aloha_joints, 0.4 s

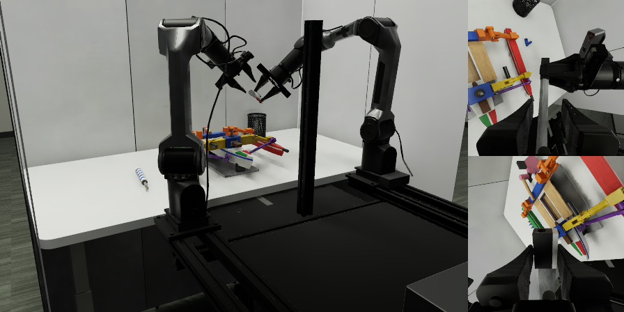R joints 12 90 -66 45 51 32, 340 -112 240, 30 64 -71, -57 -48 -67, 28. L joints -34 97 -85 -42 50 -3, 307 -47 288, 15 -75 -65, -29 -66 69, 35. Camera -816 626 453, 84 -46 -29, -49 -87 -1
[-0.590, 1.694, -1.481, -0.726, 0.867, -0.046, 0.35, 0.218, 1.563, -1.151, 0.790, 0.887, 0.556, 0.28]

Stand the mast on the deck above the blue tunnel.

[-0.590, 1.694, -1.481, -0.726, 0.867, -0.046, 0.36, 0.221, 1.554, -1.153, 0.811, 0.887, 0.556, 0.00]
